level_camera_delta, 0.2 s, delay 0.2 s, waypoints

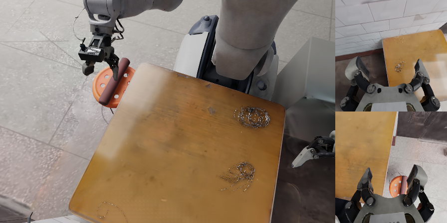R -234 643 405, -12 68 -72, -98 3 19, 99. L 320 457 31, -39 58 -72, -88 0 48, 126. Camera 816, 0 92 39, 100 0 0

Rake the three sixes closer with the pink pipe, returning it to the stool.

R465541585514510499499
